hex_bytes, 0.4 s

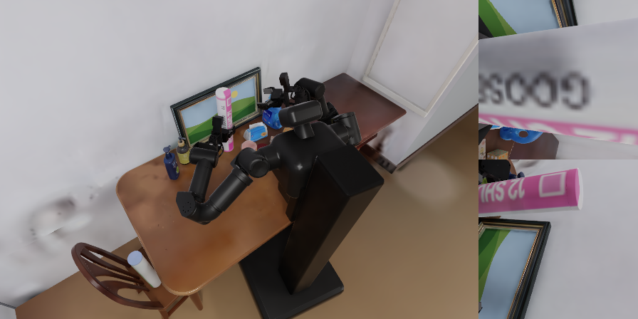R 93 884 1095, -92 26 30, 31 0 95, 107. L -67 1045 1065, 28 27 92, 96 -1 -29, 71. Camera 1359, 0 78 62, 100 0 0

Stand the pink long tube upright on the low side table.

93565F8C790A7F67C50008A38FE987674806875B7C
